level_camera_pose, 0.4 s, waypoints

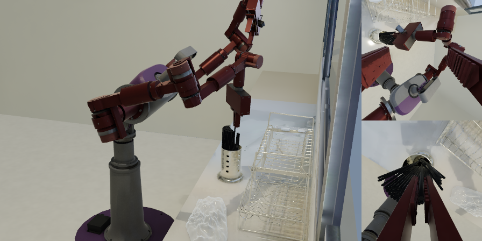R 242 653 1746, 1 100 9, 27 8 -96, 6. L 301 301 1912, -28 64 -72, -24 -77 -60, 71. Base. Camera 923, 0 34 94, 100 0 0
R560663687501600509527508404006 L575575728472564428476423440071 B500500500

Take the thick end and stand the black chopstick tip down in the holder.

R560666687501600509527508404004 L575575728472564428476423440072
